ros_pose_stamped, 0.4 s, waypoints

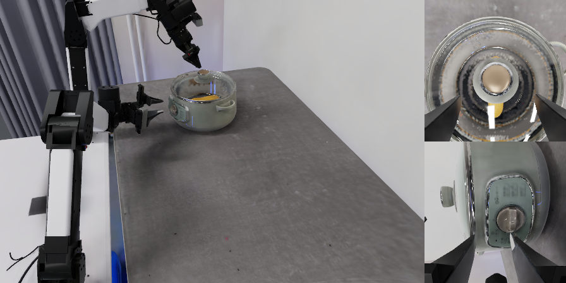R 271 244 122, 88 41 -22, -21 -7 -98, 34. L 415 319 236, 47 2 -88, 4 -100 0, 74. Camera 199 -708 692, 21 77 -61, 97 -26 0
right_pose: {position: {x: 0.2712, y: 0.2436, z: 0.1220}, orientation: {x: -0.652, y: 0.428, z: -0.329, w: 0.533}}
right_gripper: {position: 0.0340}
left_pose: {position: {x: 0.4151, y: 0.3187, z: 0.2361}, orientation: {x: -0.970, y: -0.021, z: -0.243, w: 0.004}}
left_gripper: {position: 0.0742}

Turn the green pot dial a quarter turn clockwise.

right_pose: {position: {x: 0.2666, y: 0.2401, z: 0.1274}, orientation: {x: -0.652, y: 0.429, z: -0.331, w: 0.531}}
right_gripper: {position: 0.0351}
left_pose: {position: {x: 0.4152, y: 0.3187, z: 0.2360}, orientation: {x: -0.970, y: -0.021, z: -0.243, w: 0.004}}
left_gripper: {position: 0.0749}
